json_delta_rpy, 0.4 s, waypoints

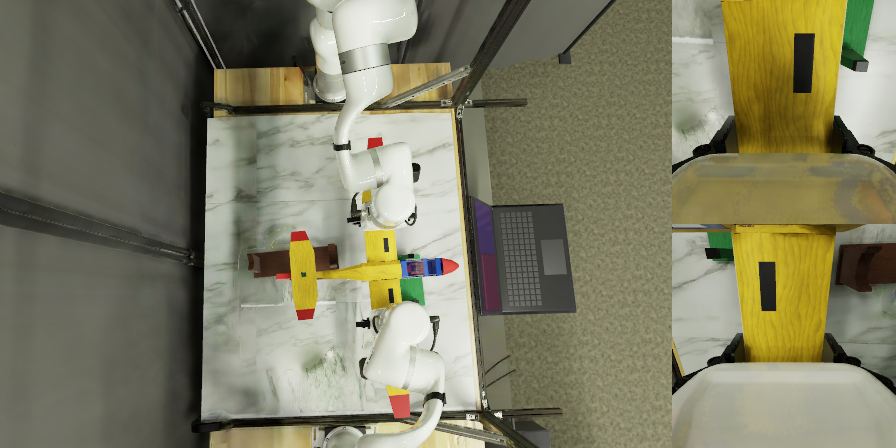R -101 -56 208, 1 -4 -100, 100 4 0, 76. L -112 189 202, 1 3 -100, -100 -5 -1, 76. Camera 16 134 1284, -1 -17 -98, -100 3 0

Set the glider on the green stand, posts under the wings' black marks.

{"right": {"position": {"x": -78.0, "y": 19.5, "z": -10.1}, "rotation": {"roll": 0.0, "pitch": 0.0, "yaw": -0.1}, "grip": 0.40}, "left": {"position": {"x": -75.9, "y": 19.6, "z": -12.2}, "rotation": {"roll": 0.0, "pitch": 0.0, "yaw": -0.4}, "grip": 0.39}}
